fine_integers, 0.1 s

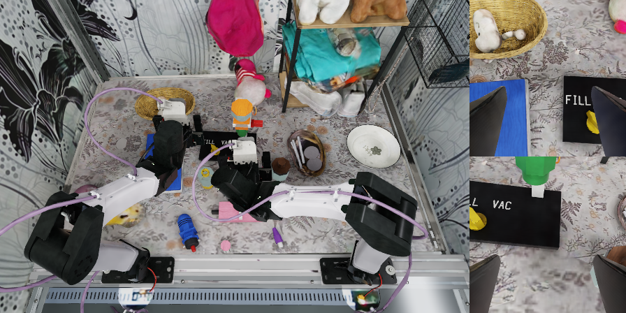R 293 -3 119, 96 -3 -29, 0 -100 9, 90. L 397 185 157, 97 -2 -25, -2 -100 1, 81. Camera -117 6 852, 50 3 -86, 1 -100 -3
29339,-344,11910,24583,825,18305,9005,39687,18527,15748,24707,-181,19075,8109

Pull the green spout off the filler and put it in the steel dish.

30240,839,14880,22658,-683,20842,9020,39642,18462,15780,24711,-236,19044,8128
